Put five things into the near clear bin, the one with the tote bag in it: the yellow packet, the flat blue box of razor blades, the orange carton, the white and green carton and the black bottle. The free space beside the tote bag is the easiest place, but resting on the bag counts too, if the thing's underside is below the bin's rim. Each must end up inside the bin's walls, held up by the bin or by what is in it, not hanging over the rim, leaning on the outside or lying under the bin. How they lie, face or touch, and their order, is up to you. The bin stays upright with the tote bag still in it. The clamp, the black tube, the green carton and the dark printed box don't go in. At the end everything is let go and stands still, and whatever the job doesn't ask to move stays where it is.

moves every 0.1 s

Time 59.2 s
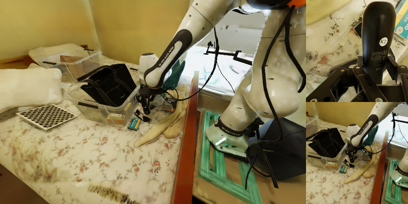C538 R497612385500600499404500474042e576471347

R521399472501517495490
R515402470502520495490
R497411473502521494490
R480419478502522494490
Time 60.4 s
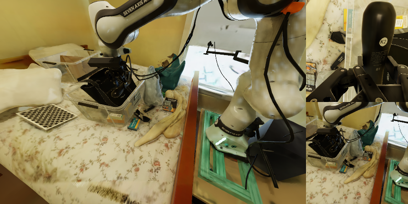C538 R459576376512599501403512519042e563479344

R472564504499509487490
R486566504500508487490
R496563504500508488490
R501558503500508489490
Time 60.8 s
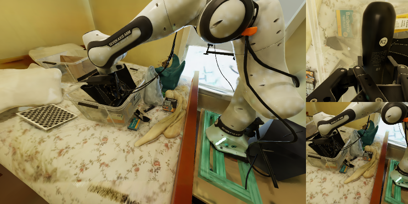C538 R455598378524597499406523525042e549493348

R502548501500506492490
R503540499500504494490
R503534498500503496490
R503531497500503498490
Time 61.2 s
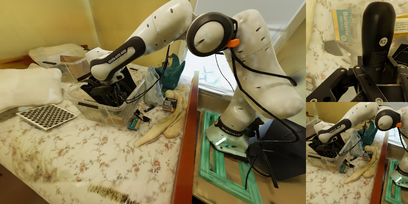C538 R457612378530595498408529528042e543502349

R501528497
R501526498
R501521498
R502517497
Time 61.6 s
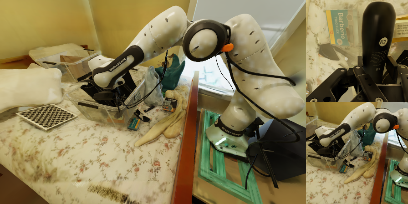C538 R457620378530595498409529528042e542505349

R502510497
R502505497
R502505497500502500514
R502504497500502500512
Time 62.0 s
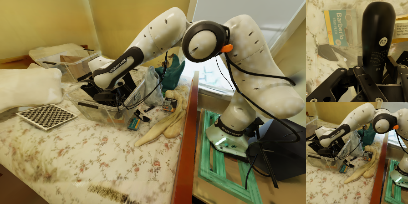C538 R457620378530595498409529529045e541506349

R502504497500502500512
R502503497500501500507
R502501497
R502498498
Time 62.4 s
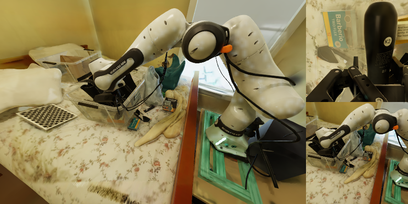C538 R457622378530595499409529530054e541506349

R501497499
R501497499
R501497499
R501497499
R501497499
R501497499
R501497499
R501498499
R501498499
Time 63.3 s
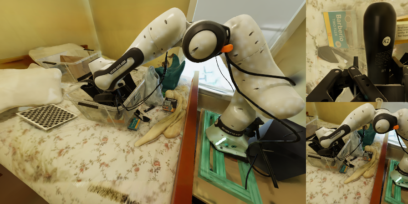C538 R457621378530595499409529530054e541506349

hold
hold
hold
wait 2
R498486501
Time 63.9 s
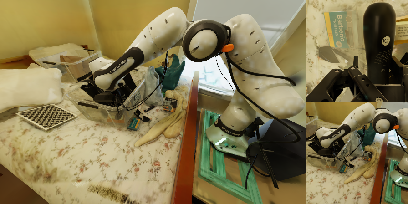C538 R457621377530595498409529530054e542505349

R497472501499500500500
R494447501498499501500
R493426501498499502500
R491412500498496506500
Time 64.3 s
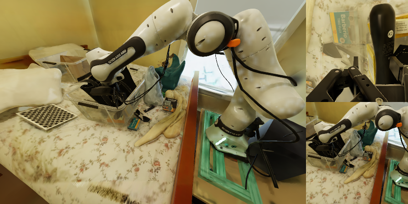C538 R455608378527596498408526530054e545499348

R491405499498493509500
R504414494498488511500
R519426488499484512500
R530452485500474510506
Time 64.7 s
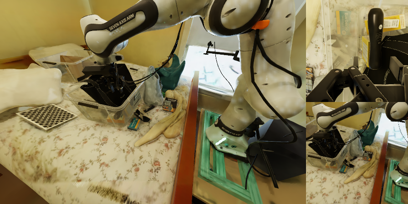C538 R454581377515599500403515520055e555486345

R534474484501466510506
R540491485504460508510
R544501487506457508505
R548504486506456508509
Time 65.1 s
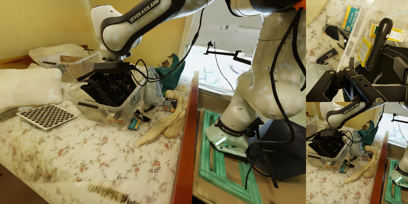C538 R463577371505600505401506484066e570473341

R551503486506455509500
R553501486507455509508
R554499487508455509500
R552498487508455509509
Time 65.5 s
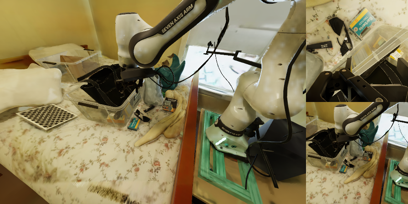C538 R476580366493599508417499444075e586465337

R549498487508455510505
R543501489508455510509
R538504489507455510505
R531511490506457509509
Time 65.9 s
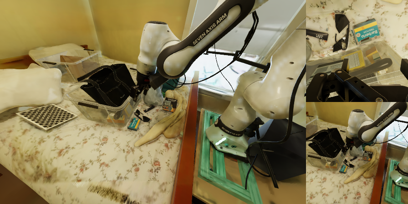C538 R489583361481598508449497414084e600461333

R526517492506459509505
R512539496505471507500
R501558497504482505500
R484574500503490502500
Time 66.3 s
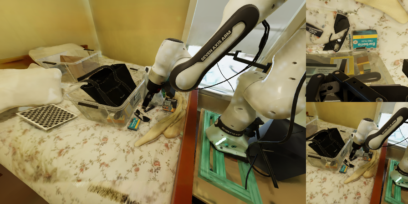C538 R497594359473596505472497404088e600462334

R470586503502494501500
R460592506501496500500
R454596507501496500500
R452587506501496500500
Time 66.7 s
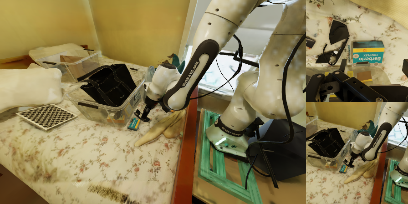C538 R494617360473596506474499403088e577469339

R453578505500497500500
R459554503500497501500
R466532501500497502500
R472515500500497502500
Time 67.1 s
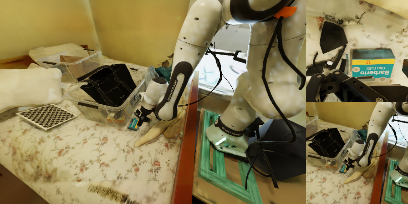C538 R489633361474596506474499403088e560480343

R476506499500497502500
R479502498500497502500
R481503497500497501500
R485504497500497501500
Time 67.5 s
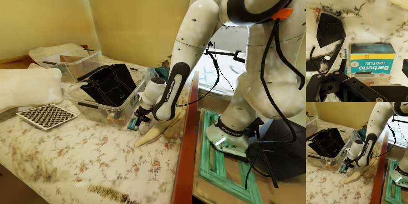C538 R485632361472596506475499403088e559481343

R490505498
R495505499
R499503500
hold
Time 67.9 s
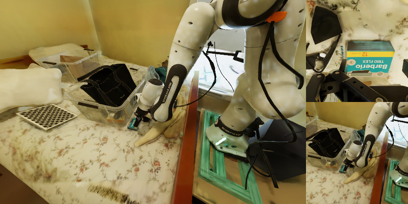C538 R483634361472596506477499403088e557483344

R502499501
R502498501
R502498501
R502498501
R502498500
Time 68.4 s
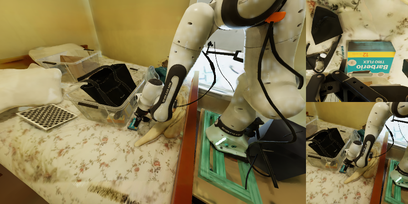C538 R483634361472596506477499403088e557483344

R502498500
R502498499
R502498499
R502498499
R502498499
R502498500
R502498500
R502498500
R502498500
R502499500
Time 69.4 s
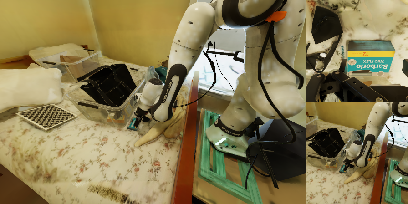C538 R483634361472596506477499403088e557483344

hold
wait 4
R499503501
R499506501500501499500
R499509502
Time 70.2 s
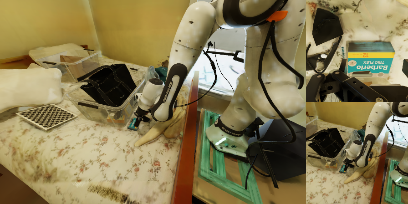C538 R484634361472596505477499403088e558483344

R498509502500502498500
R496512503
R494514503
R492515504
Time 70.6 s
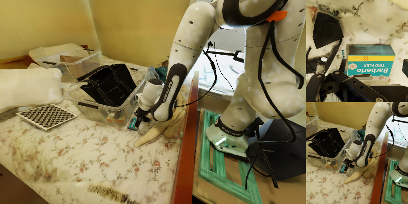C538 R485635361474596505476499403088e557483344

R491518504
R490519504
R489519504
R488519505
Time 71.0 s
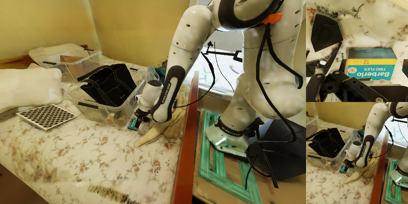C538 R485637361475597505476499403088e556484345

R488519505
R488518505
R488519505
R488519505
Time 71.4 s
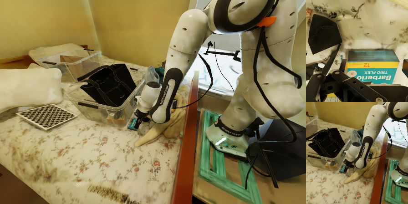C538 R484640361476597504476499403088e554486345

R488518505
R488516505502502502500
R488513505502502502500
R489511505502502502500
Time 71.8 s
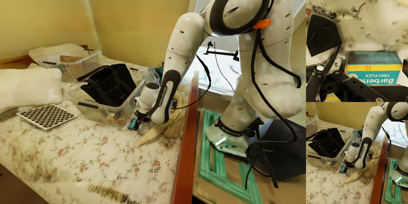C538 R484642361476597504476499403088e553488345

R489509504502501503500
R490509503502501502500
R491509502502501502500
R492509502
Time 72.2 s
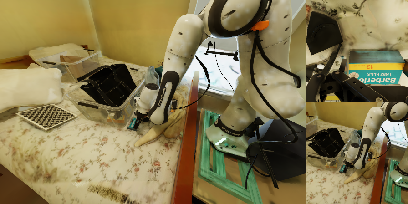C538 R482643362476597505476499403088e552489345

R494507501
R496504500
R498501500
hold
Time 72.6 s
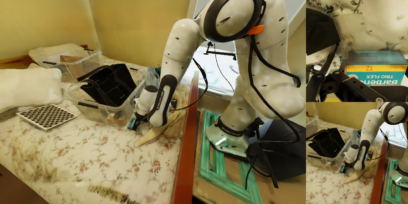C538 R481645362475597507475500403088e549491344

R501497501
R501497500
R502497500
R502498499
R502498499
R502498499
R502498499
R502498499
R502498499
R502498499
R502498499
R502498499
R502499499
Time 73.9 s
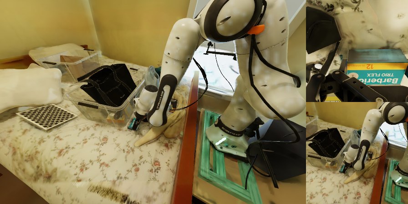C538 R481644362474596507475500403088e550491344

R502499499
R502500499499500500460
R501501500499500500460
R500501500499500500460
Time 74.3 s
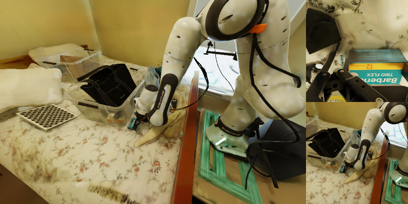C538 R481644362474596507475500403079e550490344

R500502500499500500460
R499502500499500500460
R499501500500500500460
R502488499
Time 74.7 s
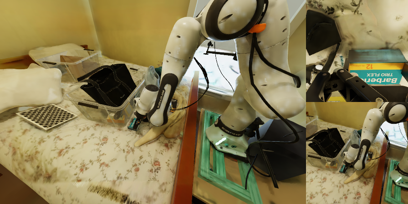C538 R482644362474596506474499403079e551490345

R506474499
R510460497
R515448496
R514457497
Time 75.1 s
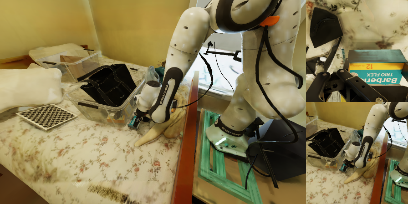C538 R482636362473596506474499403079e555485343

R512470497
R509484498
R506494499
R504498500
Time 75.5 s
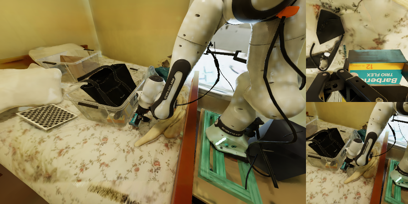C538 R485630361474596506474499403079e561480342

R502499500
R500498501
R499497500
R499497500
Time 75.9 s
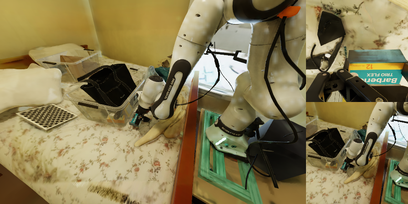C538 R485630361475596506475500403079e561479342

R499498500
hold
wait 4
R502487499
R505474499
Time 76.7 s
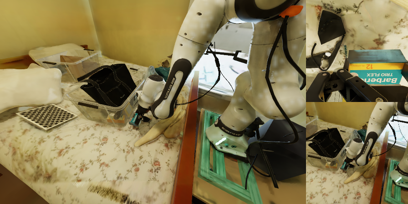C538 R485629361475597507474500403079e563478341

R510450498499500499490
R515430496
R519415495499499498490
R522407494
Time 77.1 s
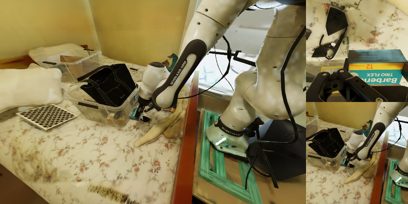C538 R487612361477597505474499403079e577469338

R524405493500499498490
R526406494
R516409499500499498490
R505412504
